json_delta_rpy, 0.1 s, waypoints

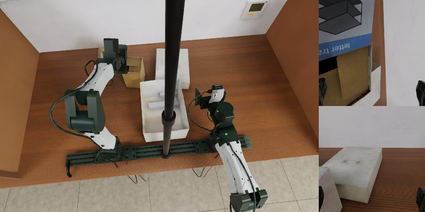R 240 -217 188, 99 12 -8, 12 -99 -5, 93. L 457 175 214, 75 -14 -65, 63 -12 76, 93. Camera -190 34 890, 46 -3 -89, -9 -100 -2

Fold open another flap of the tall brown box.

{"right": {"position": {"x": 0.0, "y": 0.0, "z": 0.1}}, "left": {"position": {"x": 19.9, "y": -1.8, "z": -25.0}, "rotation": {"roll": -0.1, "pitch": -0.7, "yaw": -0.3}, "grip": 1.00}}
